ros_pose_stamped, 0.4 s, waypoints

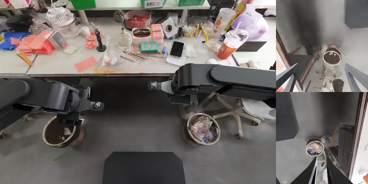R 457 -106 108, 25 1 -97, 96 -9 25, 17. L 403 239 107, 25 0 -97, -96 12 -25, 85. Base. Camera 218 25 538, 51 2 -86, 1 -100 -2
right_pose: {position: {x: 0.4566, y: -0.1058, z: 0.1080}, orientation: {x: 0.731, y: 0.670, z: 0.100, w: 0.082}}
right_gripper: {position: 0.0171}
left_pose: {position: {x: 0.4028, y: 0.2394, z: 0.1067}, orientation: {x: -0.657, y: 0.743, z: -0.085, w: 0.093}}
left_gripper: {position: 0.0848}
base: {forward: 0.0000, left: 0.0000, turn_left: 0.000}

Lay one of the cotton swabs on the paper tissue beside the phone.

right_pose: {position: {x: 0.4559, y: -0.1057, z: 0.1073}, orientation: {x: 0.733, y: 0.669, z: 0.095, w: 0.079}}
right_gripper: {position: 0.0180}
left_pose: {position: {x: 0.4028, y: 0.2392, z: 0.1067}, orientation: {x: -0.661, y: 0.740, z: -0.087, w: 0.088}}
left_gripper: {position: 0.0858}
base: {forward: 0.0198, left: 0.0020, turn_left: 0.000}
